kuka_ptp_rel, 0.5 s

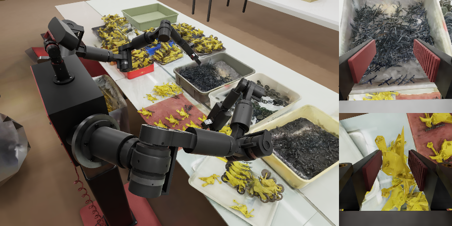R joints -36 62 67 -65 73 115 -124, 429 -202 87, -39 12 -91, 26 97 2, 41. L joints 23 80 -70 -73 -16 92 -41, 740 255 232, 63 -5 -77, -6 -100 1, 58. Camera -104 -704 956, 40 61 -69, 84 -55 1

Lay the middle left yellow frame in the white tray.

R: PTP_REL {A1 -6.97, A2 -6.21, A3 4.94, A4 -4.35, A5 -2.19, A6 6.62, A7 -16.19}
R: GRIP(23.2)
L: GRIP(59.9)
